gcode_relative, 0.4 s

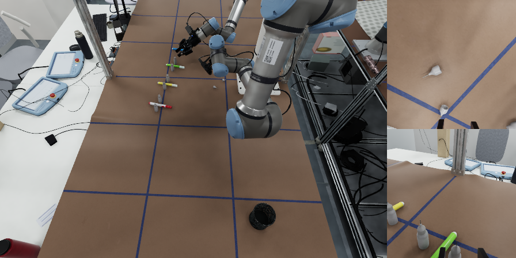R 532 -172 79, 79 31 -53, 38 -92 3, 47. L 256 34 93, -14 -37 -92, 61 -77 21, 40. Camera 383 1114 1006, 2 -57 -82, -100 -3 0

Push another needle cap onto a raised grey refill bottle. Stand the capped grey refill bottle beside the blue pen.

T1 G91 G1 X-8.4 Y-8.1 Z1.9 A-0.2 B0.6 C1.4 S47.0
T2 G91 G1 X-6.9 Y-5.1 Z-8.2 A3.3 B0.7 C-5.0 S40.0
